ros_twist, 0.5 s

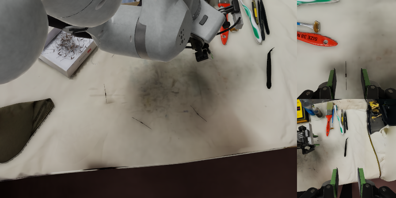R 348 -354 383, 45 2 -89, -1 -100 -2, 35. L 476 -167 35, 9 -42 -90, -99 -15 -4, 44. Camera -10 -3 841, 39 -2 -92, 0 -100 2

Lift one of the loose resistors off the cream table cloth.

right_twist: {linear: {x: 0.000, y: 0.000, z: 0.000}, angular: {x: 0.00, y: 0.00, z: 0.00}}
right_gripper: {position: 0.035}
left_twist: {linear: {x: 0.001, y: -0.001, z: 0.000}, angular: {x: 0.00, y: 0.00, z: 0.00}}
left_gripper: {position: 0.044}
